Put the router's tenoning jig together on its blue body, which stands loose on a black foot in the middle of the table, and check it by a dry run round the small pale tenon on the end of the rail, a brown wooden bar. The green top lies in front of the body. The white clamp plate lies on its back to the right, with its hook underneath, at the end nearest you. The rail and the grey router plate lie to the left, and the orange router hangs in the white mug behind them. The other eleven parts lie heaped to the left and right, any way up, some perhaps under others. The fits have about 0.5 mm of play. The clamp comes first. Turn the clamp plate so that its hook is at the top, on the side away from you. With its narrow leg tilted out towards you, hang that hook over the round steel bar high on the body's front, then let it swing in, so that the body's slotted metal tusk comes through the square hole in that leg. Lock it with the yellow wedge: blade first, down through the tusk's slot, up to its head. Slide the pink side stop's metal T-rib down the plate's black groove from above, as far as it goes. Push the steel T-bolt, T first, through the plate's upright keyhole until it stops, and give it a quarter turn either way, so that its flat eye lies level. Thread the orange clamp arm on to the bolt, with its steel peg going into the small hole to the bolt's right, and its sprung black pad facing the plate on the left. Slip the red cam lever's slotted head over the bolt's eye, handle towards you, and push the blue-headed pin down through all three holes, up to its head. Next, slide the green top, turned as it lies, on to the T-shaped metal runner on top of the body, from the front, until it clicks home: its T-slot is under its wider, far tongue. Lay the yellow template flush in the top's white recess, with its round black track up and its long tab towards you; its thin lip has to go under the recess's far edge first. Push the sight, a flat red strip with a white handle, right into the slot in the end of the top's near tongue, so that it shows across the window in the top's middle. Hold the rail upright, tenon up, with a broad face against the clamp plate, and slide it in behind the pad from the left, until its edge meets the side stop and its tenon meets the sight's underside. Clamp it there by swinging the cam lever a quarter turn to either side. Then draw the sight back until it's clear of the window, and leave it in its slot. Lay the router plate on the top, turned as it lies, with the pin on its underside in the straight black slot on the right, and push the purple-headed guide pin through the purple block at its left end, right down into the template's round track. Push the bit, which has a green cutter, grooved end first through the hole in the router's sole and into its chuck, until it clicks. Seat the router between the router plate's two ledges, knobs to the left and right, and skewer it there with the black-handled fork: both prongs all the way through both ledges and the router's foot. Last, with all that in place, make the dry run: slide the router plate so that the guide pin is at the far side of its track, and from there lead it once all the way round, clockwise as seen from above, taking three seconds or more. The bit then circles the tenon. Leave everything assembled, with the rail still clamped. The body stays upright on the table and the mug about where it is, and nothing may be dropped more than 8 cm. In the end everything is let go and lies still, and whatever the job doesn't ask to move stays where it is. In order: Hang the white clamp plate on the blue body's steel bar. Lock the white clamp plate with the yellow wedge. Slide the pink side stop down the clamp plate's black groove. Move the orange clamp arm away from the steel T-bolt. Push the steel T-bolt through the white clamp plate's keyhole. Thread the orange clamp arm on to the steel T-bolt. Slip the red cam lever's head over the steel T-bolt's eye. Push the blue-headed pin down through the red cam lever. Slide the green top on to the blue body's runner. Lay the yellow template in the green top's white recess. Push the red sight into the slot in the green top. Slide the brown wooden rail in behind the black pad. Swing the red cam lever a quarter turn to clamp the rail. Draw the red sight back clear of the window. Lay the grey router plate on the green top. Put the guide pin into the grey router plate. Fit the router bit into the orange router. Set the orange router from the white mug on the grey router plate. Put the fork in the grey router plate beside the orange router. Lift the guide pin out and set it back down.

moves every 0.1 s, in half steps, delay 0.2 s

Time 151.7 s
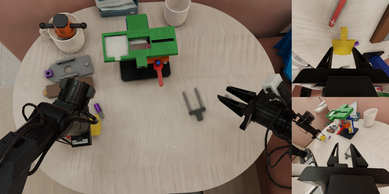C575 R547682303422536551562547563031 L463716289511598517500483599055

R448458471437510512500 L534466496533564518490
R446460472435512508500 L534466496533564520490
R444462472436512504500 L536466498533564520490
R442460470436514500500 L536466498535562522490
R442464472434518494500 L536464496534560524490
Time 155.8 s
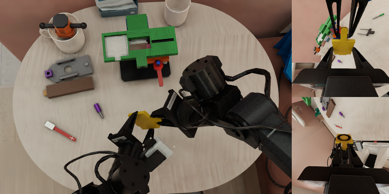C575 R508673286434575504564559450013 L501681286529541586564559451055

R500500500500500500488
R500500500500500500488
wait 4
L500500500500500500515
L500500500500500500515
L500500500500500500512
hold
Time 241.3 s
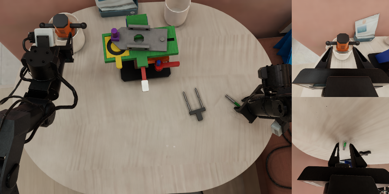C575 R570726307474594523433500426027 L443696349498536593600501501059

R498504500
hold
R500502500500500500473
R500502500500500500473
R500500500500500500487
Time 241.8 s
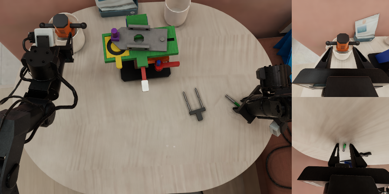C575 R570727307474594523433500426013 L443696349498536593600501501059

R500500500500500500494
R500500500500500500494
R500500500500500500494
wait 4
L501506522502502498500
L501512544504504498500
L501520544
L496526532
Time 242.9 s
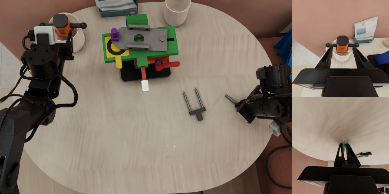C575 R570727307474594523433500426007 L443695353500533595600500500059

L499516520
L497512516
L497510510
L497512508
L498510504
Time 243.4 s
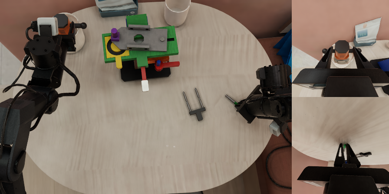C575 R570727307474594523433500426007 L443698359500533595600500500059

L498510502
L498508500498500500460
L498508500498500500460
L498510500496500500460
L498510500496500500461
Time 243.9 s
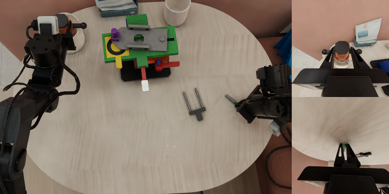C575 R570727307474594523433500426008 L443698359500532595600500500040

L498508498498500500461
L498508498498500500461
L498506500
L498506500
L498506500
L498506500
L500504500
L498504500
L498504500
L500504498
L500504498
L500504498
L500504498
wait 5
R500486500 L500486500
R500470502 L502468500502500500490
R492452499502496504494 L502444500
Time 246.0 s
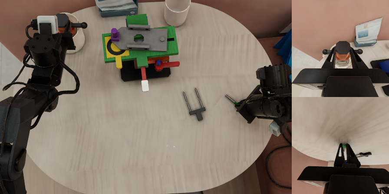C575 R570727307474594523433500426008 L443698359500533594600500500040

R484440501503494508494 L504420502
R459430487503486522494 L502386500508500497490
R437424476500480532494 L498348500512500493490
R424418467497476540494 L504330472513500479490
R418414465499474544494 L510338443510500467490
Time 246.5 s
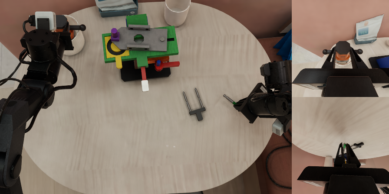C575 R562714303460590518440489420008 L443691357500543590600500500040

R418414463497474544494 L528364416503502460490
R416414460497474544494 L542384403497502456490
R418418461495474544494 L563402398495500456490
R421420459495474544494 L571410400495498460490
R430430465496478538494 L582420407494500464490
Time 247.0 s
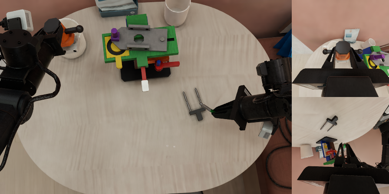C575 R541694293426567500469466411007 L449670336513550586594465506040

R440440470494480532494 L590428414494498466490
R453454481497486522494 L599438420494498468490
R464464494499492514494 L605442423494498470490
R476476500500496506494 L609444431496498472490
R482484507 L610448437498498472490
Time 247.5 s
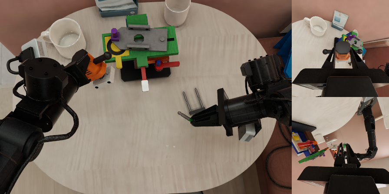C575 R528681286413547486491457410007 L471664314523559577580444520040

R488490505 L602454449500498474490
R492492505 L593460456499500478490
R496494504 L572464471501500482490
R498496502 L557466480503500486490
L539464491507498488490
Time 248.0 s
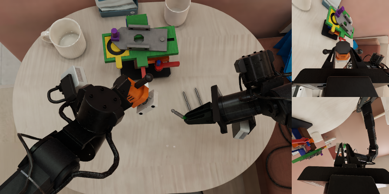C575 R525678288412546485493457410007 L493663300530563571571435528040

L530462494509500489490
L520462497509500489490
L516462501509500489490
L512462503509500491490
L510464505509500491490
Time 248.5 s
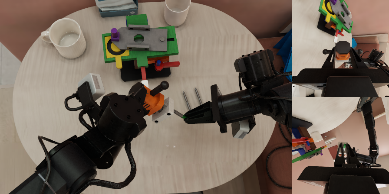C575 R525678288412546485493457410007 L498663298530564571569434530040

L510464503509500491490
L508464503509500491490
L508464503509500491490
L508464505509500489490
L506468504509500491490
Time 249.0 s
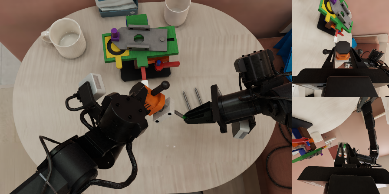C575 R525678288413546485492457410007 L498663298530564571569434530040

L506470504509500493490
L506476502507500492490
R500504498 L506480502504500494490
R498506498 L506484502504500494490
R498506498 L506486502502500494490
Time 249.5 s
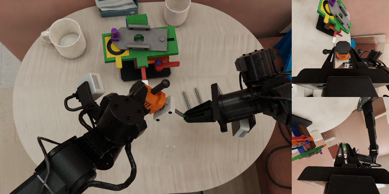C575 R525677288412546486493458409007 L498661298530562572568433529040

R498506496 L506488500
R498508496 L506490500
R498508496 L504494500
R498508496 L504496498
R498508496
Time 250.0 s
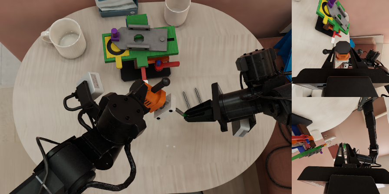C575 R525677288412545487493459409007 L498660299531561573567432529040

R498508496
R498508496
L482528499495498514490
L482536501493498514490
L488526501495498510490
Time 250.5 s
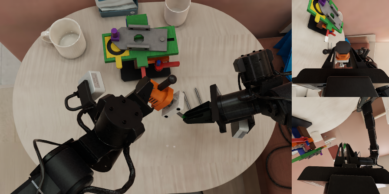C575 R524678288412546485493457410007 L501655298536557574563427526040

L494514502498498506490
L498506500
L500504500
hold
hold
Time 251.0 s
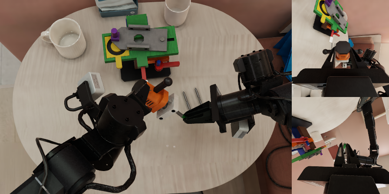C575 R524678288412546485493457410007 L499658298533560573566430528040

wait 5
R494492504500496494494
R488486505499494488494
R486484507501494490494
R488488505501494492494
R492494503498496494494
R494496502
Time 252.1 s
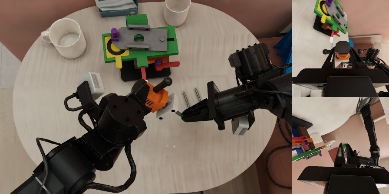C575 R523676288417553482492457410007 L499659299533560573566430528040

R496498502500498498494
hold
hold
hold
hold
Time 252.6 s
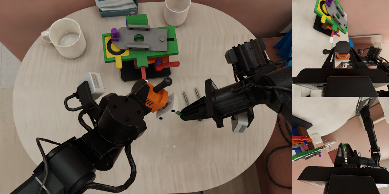C575 R522675289418554481492457410007 L499659299533560573566430528040

hold
R498500498498500498494
R496502498
R496500500
R496498502
R496498502
R494496502
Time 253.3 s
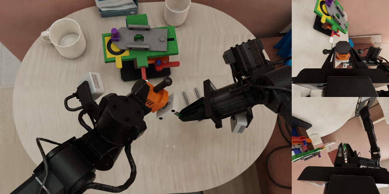C575 R521675288418554480493457410007 L499659299533560573566430528040

R494496504
R494496504
R496498502
R496496502
R492494503
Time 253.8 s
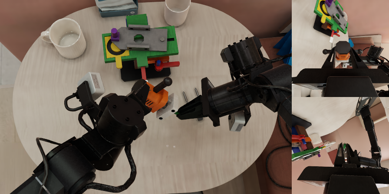C575 R520674289418554481493457410007 L499659299533560573566430528040

R490492505
R488492505
R488490505
R486490505
R486490503
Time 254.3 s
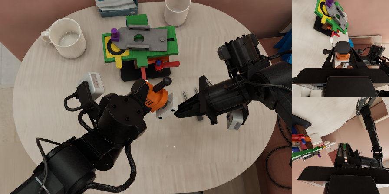C575 R518673290419555480492456411007 L499659299532560573566430528040

R492492501
R494494500
R494494500
R494494500
R494494500
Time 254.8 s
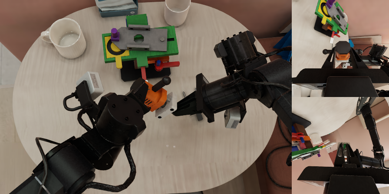C575 R517672291419556480491455411007 L498658299532560574566430528040

R494494500
R500500500500500500494
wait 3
R500500500500500500515
R500500500500500500515
R500500500500500500510
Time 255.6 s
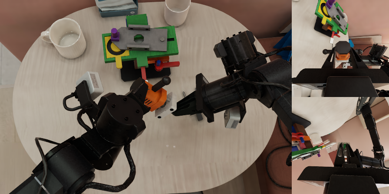C575 R517672291419556480491456411011 L499658299532560573566430528040

L494500504
L494500504
L494500504
R512492503 L494500504
R522486505 L496500504
R529482510504500502500
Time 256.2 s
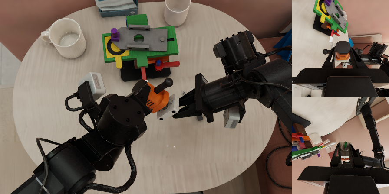C575 R517672290419555480492456411020 L500658298533560573566430527040

R537482514508500503500
R537494514528494504500 L495488510506500504490
R535502516548488507500 L493478520509502509490
R533510510560484508500 L496464534515504515490
R535514510566482508500 L497458544519506521490
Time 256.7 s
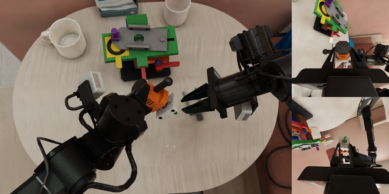C575 R524668293417554485501475403020 L499657300532559574569432525040

R534516508568482504500 L498448562528508532490
R533518510568482502500 L497442576533510540490
R534516508570482503500 L498448588535508544490
R533516510568484500500 L498458592535506548490
R534518508568486496500 L498476592531504550490
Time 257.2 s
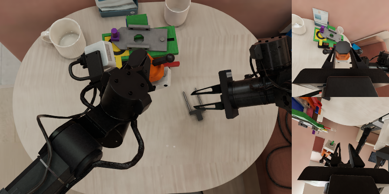C575 R530671297414551503521539410020 L498646316521548585589455503040

R531518510571486495500 L500488592529502550490
R532518508569486492500 L499504576523498542490
R534518508569486490500 L498514560518498533490
R533518510569488488500 L498518532509500519490
R533518512569490486500 L497516516506498504490
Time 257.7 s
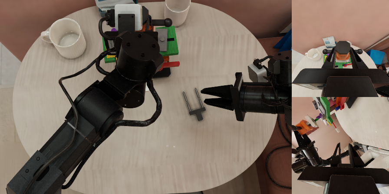C575 R537675300413546520534584458020 L498645335506534594600497494040

R531520510569490484500 L498512504
R533520510567490482500 L496506500
R533520510565492480500 L496498498
R533520512568494478500 L496494498
R531522510568494476500 L496492498
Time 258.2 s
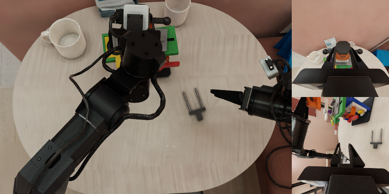C575 R544678303415537537547585522020 L498650338505533594600499495040

R531524510564496474500 L496490498
R531524512562496474500 L496488498
R531524512562498472500 L496488498
R531526510558500474500 L498490500
R528524508552500473500
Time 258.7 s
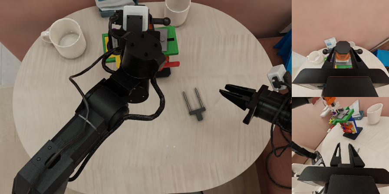C575 R550680306419527552558541570020 L498650337505532594600499495040

R524524508537502478500
R520518507527504484500
R516516507519504489500
R512514505513504491500
R510512503504504494500
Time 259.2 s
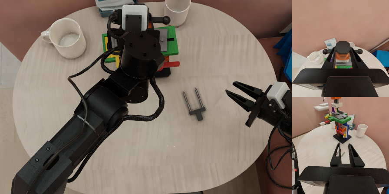C575 R554683308422519559561504579020 L498649337505532595600499495040

R508508503
R506506502
R506506502
R506506502
R506506502
R504504502
R502502500
